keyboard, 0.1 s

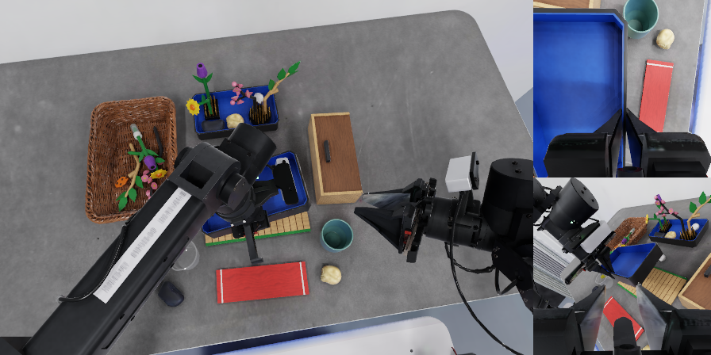R 147 484 143, -86 39 33, 50 52 69, 34. L -15 590 144, 25 97 -2, 21 -7 -97, 4. Camera 743, 0 93 36, 100 0 0

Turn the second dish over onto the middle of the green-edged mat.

R> d1 f1 w2 k1 e1 l1 x1 L> f7 w2 j1 x4
